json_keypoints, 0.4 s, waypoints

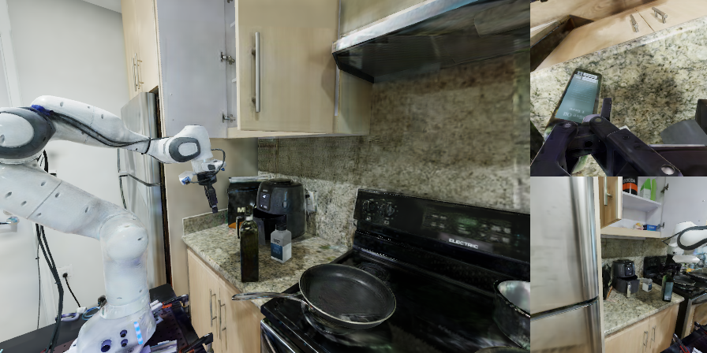R 328 88 277, 16 -3 -99, 27 96 2, 78. Camera -43 -740 544, 61 78 -14, 79 -62 0
{"arm": {"points": [308.6, 90.8, 395.4, 314.9, 40.7, 276.1, 341.4, 134.6, 277.9]}}

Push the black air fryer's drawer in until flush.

{"arm": {"points": [395.2, 223.4, 307.7, 413.1, 188.2, 190.0, 427.5, 250.5, 190.9]}}
